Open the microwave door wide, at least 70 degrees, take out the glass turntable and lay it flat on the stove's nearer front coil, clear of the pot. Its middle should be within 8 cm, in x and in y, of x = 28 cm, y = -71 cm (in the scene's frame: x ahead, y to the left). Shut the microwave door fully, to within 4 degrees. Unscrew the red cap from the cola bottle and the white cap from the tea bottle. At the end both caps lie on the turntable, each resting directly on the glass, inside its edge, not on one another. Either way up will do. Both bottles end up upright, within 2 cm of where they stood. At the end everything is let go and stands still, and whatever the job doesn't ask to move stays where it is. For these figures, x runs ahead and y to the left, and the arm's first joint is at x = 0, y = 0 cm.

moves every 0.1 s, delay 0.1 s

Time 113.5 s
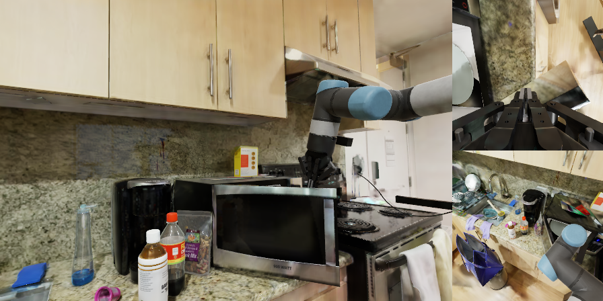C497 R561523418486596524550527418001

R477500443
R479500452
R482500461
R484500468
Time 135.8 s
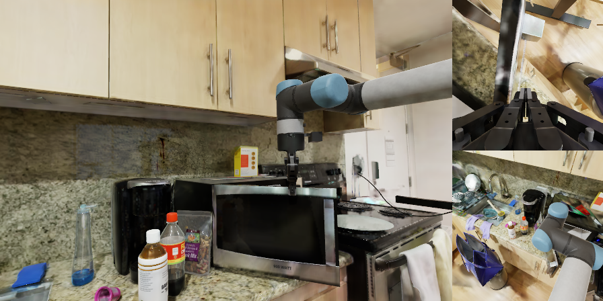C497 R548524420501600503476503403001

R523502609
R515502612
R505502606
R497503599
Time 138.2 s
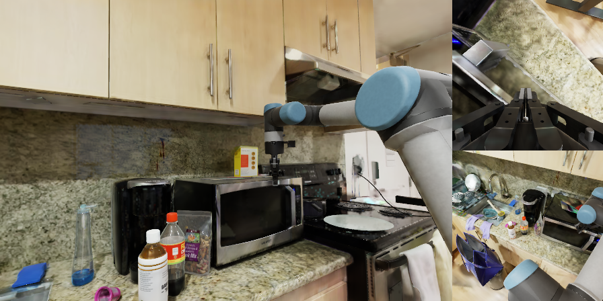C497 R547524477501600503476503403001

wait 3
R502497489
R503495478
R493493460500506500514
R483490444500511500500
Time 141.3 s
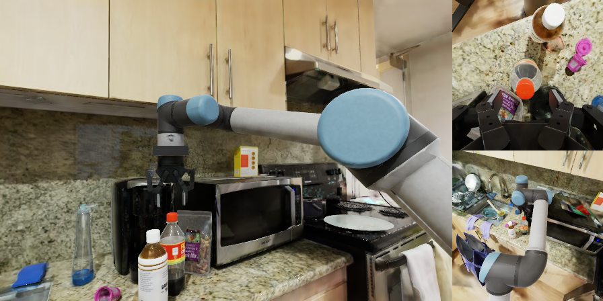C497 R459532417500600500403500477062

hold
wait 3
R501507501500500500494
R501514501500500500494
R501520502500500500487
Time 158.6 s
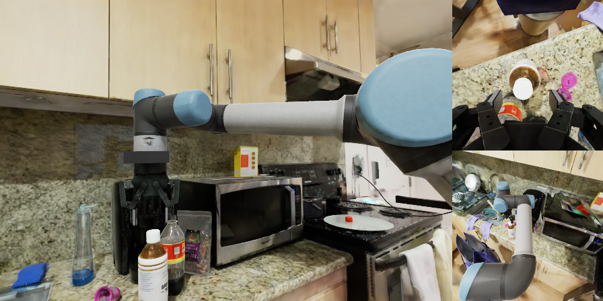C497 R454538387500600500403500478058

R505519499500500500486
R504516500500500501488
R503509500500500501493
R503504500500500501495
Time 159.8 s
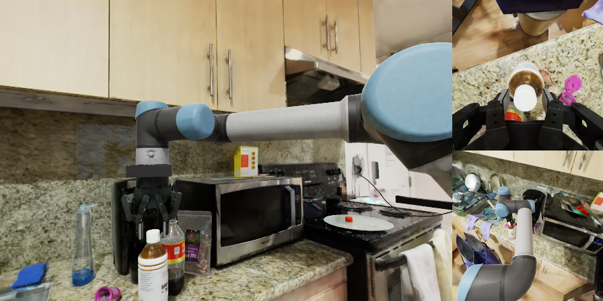C497 R455543387500600500403500478044

hold
hold
hold
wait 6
R499501500500500500460
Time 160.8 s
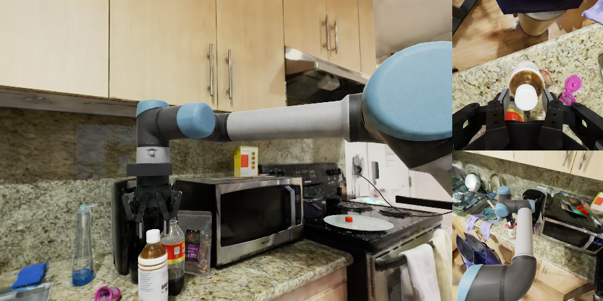C497 R455543387500600500403500478044

R499501500500500500460
R499501500500500500460
hold
R500504500500497500467
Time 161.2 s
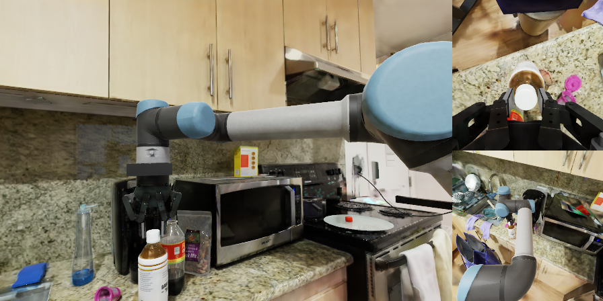C497 R455543387500600500403500478029

R500505500500494499470
R500505500500481500470
R500505500500469499470
R500505500500451499490
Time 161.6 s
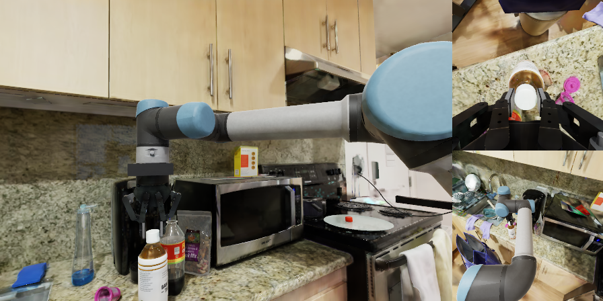C497 R455543387499600500405499469029

R501505500500438499490
R501505500500428499490
R501505500500422499490
R501505500500428499490
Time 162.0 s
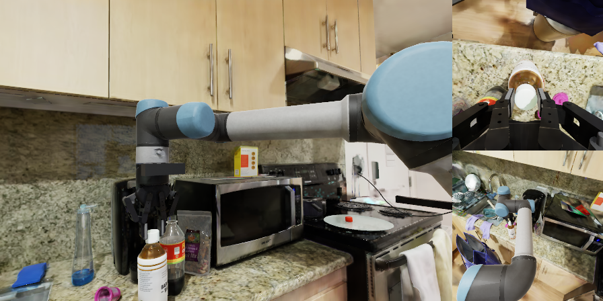C497 R455543387500600500433500426029

R501505500500435499490
R501505500500447499490
R501505500500455499490
R501505500500466499490
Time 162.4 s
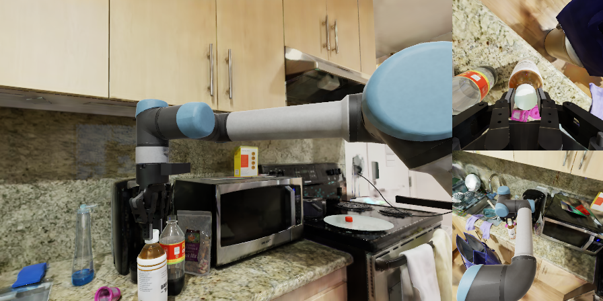C497 R455543387500600500479500402029

R501505499499474499490
R501500499499483499490
R501495499499489499490
R501486499499494499490
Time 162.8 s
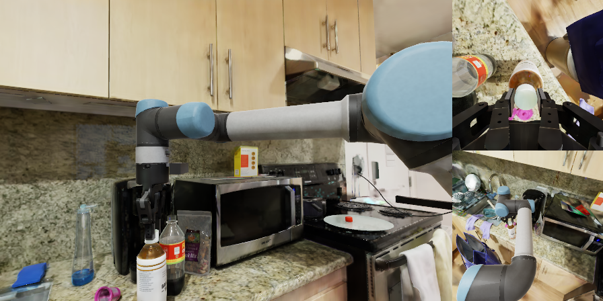C497 R455542387500600500499500400029

R500478500500497500490
R500477500
R500479500
R500485500
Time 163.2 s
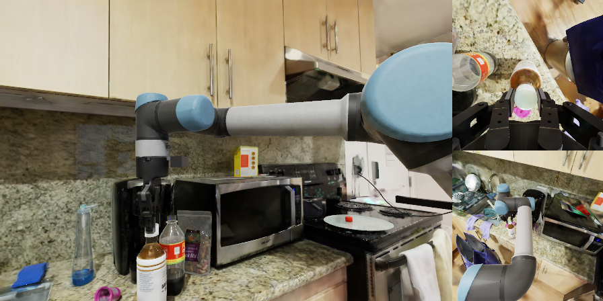C497 R455537387500600500502500400029

R500491500
R500496500
hold
hold
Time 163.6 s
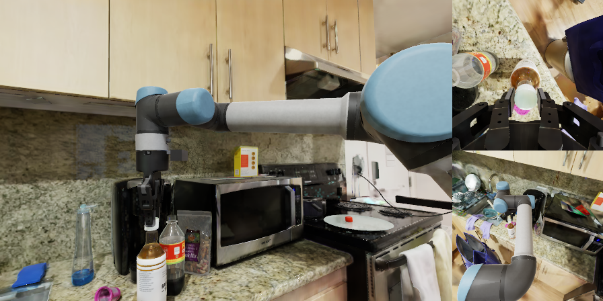C497 R455535387500600500502500400029

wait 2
R508492501
R515483503
R531470511
R546458519
R561459537
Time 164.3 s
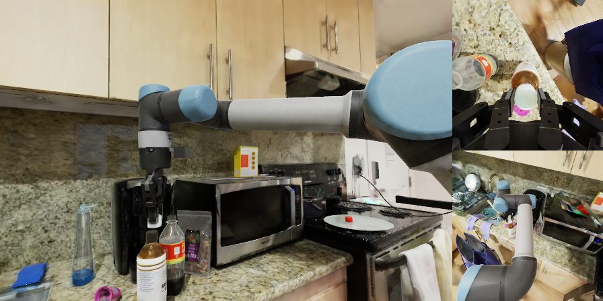C497 R459532388500600500502500400029

R572463552
R579470565
R582476572
R585480575
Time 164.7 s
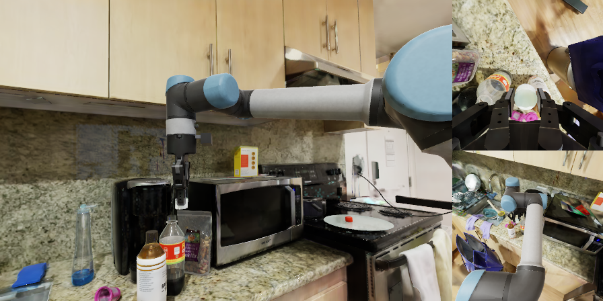C497 R475524401500600500502500400029

R587482576
R590484574500502500490
R592485573500503500490
R594487569500504500490
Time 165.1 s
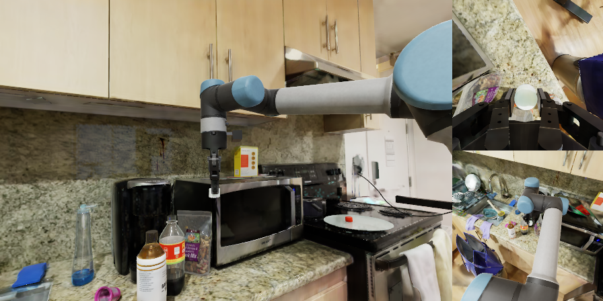C497 R496521419501600499502499400029

R597489567501505501490
R598491564501506501490
R600491562501506501490
R600492561501507501490
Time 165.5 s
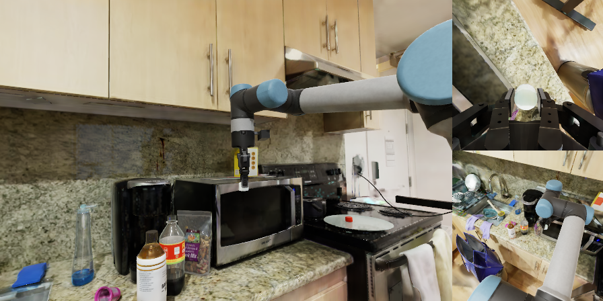C497 R519519435501600499498499400029

R600492560501507500490
R600492560501507500490
R600492560501507500490
R600492560501507500490
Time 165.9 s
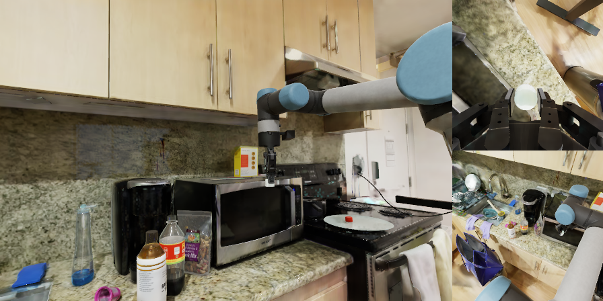C497 R542518450501600499492499400029

R601493560501507501490
R601493559500507501490
R601492560501507501490
R600493560500507500490
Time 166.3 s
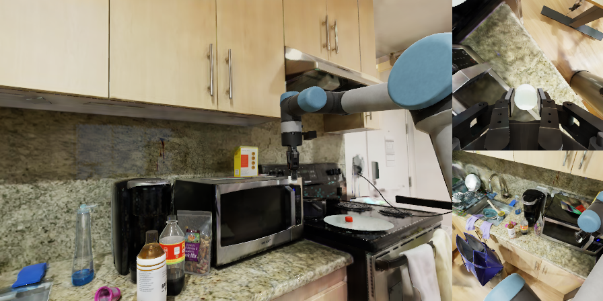C497 R566517464500600500487500401029

R600494561500507500490
R600495561500507500490
R600496561500507500490
R600502560500506500490
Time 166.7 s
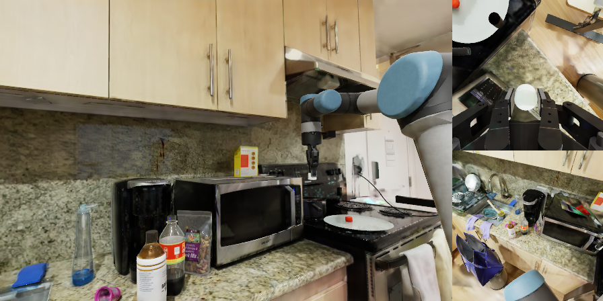C497 R590515479500600499481499402029

R600508559500506500490
R598521557500504500490
R597531555500504500490
R594542552
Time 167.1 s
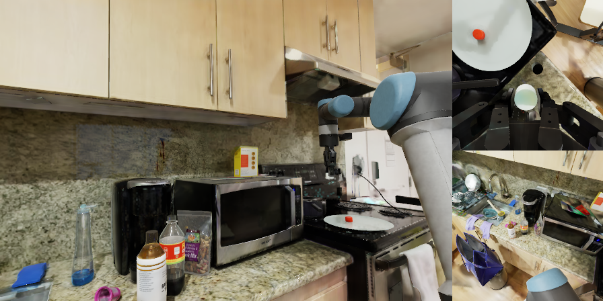C497 R613518492500600499477499403029

R593550550
R590556547
R588561546
R579572541
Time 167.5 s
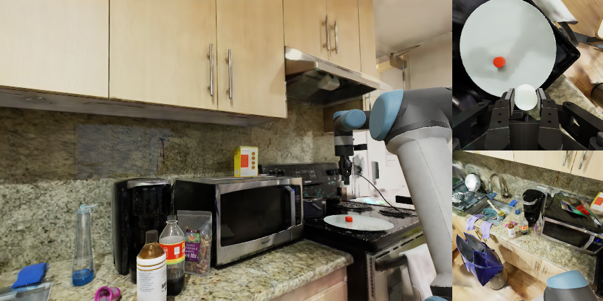C497 R635531504500600499476499403029

R570581536
R554588528
R540592521
R526581513
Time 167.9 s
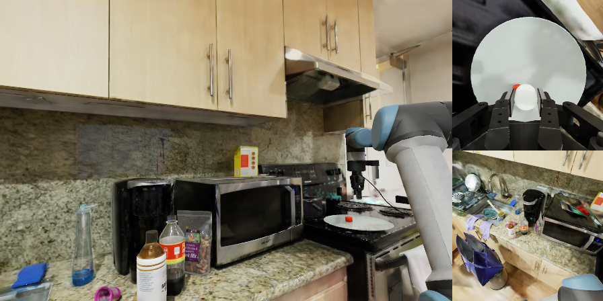C497 R650550512500600499476499403029

R517568508
R510550504
R507537501
R504524500500500500516
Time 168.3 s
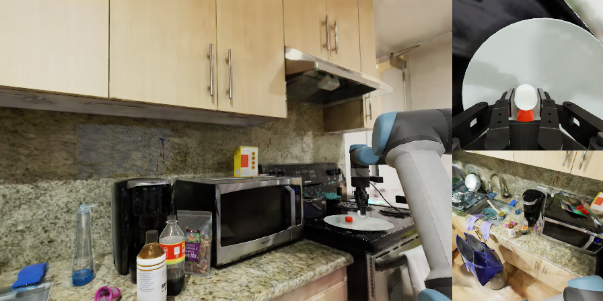C497 R654565514500600500476500403029

R503515499500500500516
R503509499500500500516
R503505499500500500516
R502503499500500500516
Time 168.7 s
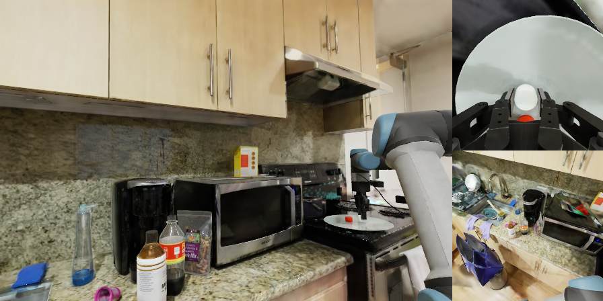C497 R654568514500600500476500403044

R502502499
R502502499
R502501499
hold
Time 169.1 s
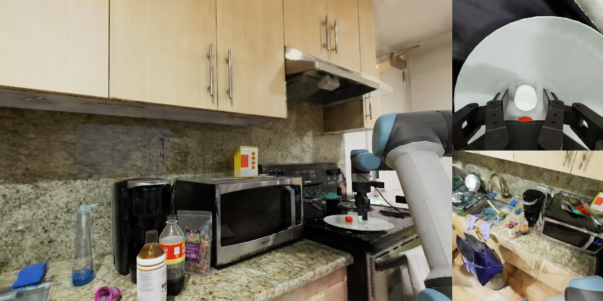C497 R655569514500600500476500403046

hold
hold
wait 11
R499488501501500500506
R499478501501500500506
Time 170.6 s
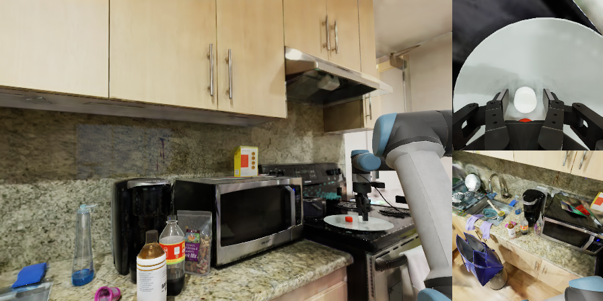C497 R655569514500600499476499403046

R499458501501500500517
R499441500500500500517
R499439500500500500518
R499441500500500500516
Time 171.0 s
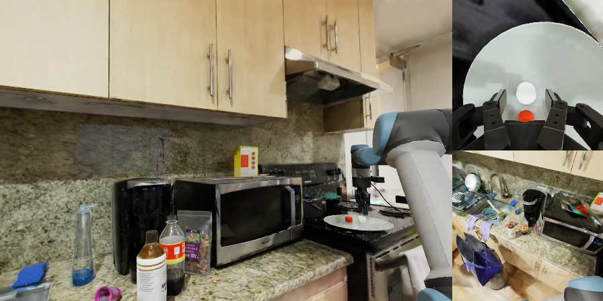C497 R655559514500600500476500403059

R499453500500500500511
R499463500500500500508
R499475499501500500505
R499484499
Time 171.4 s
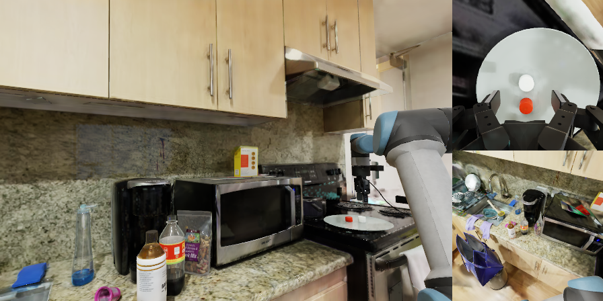C497 R655549514500600499476499403069

R499491499
R499494500
R499496500
R500497500
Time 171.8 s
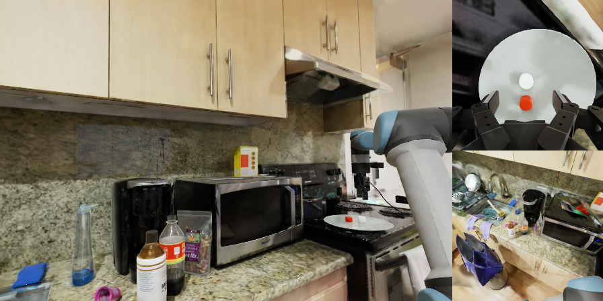C497 R655547514500600500476500403070

hold
hold
hold
hold
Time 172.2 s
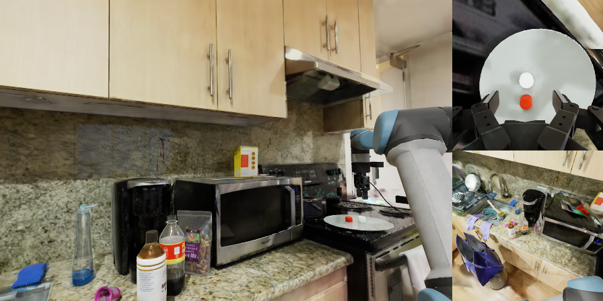C497 R655546514500600500476500403070

hold
hold
hold
hold
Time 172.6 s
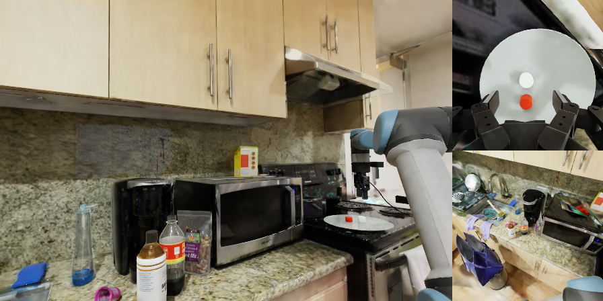C497 R655546514500600500476500403070

hold
hold
hold
hold
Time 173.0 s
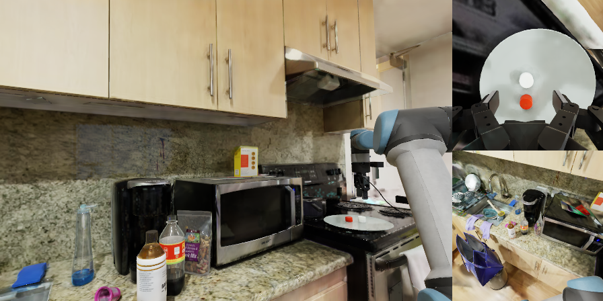C497 R655546514500600500476500403070

hold
hold
hold
hold
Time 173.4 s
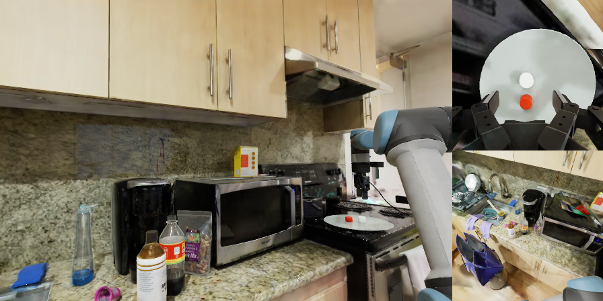C497 R655546514500600500476500403070

done
